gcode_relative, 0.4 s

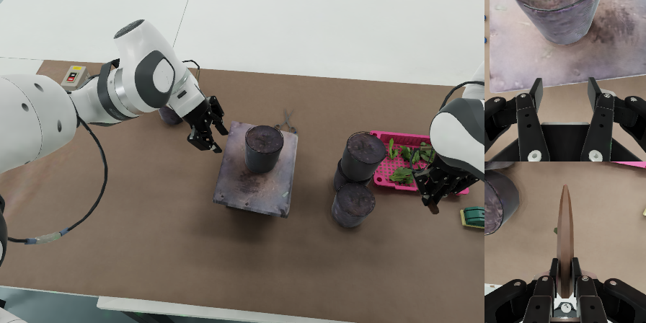R 377 -373 175, -20 -1 -98, 12 -99 -1, 17. L 510 115 154, -8 -46 -88, -98 18 -1, 55. Camera -10 5 864, 54 6 -84, 9 -100 -1

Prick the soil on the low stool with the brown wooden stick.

T1 G91 G1 X-3.3 Y-11.1 Z-46.6 A1.0 B-6.1 C5.3 S0.0
T2 G91 G1 X-0.4 Y-0.1 Z0.4 A0.2 B0.1 C0.0 S56.0
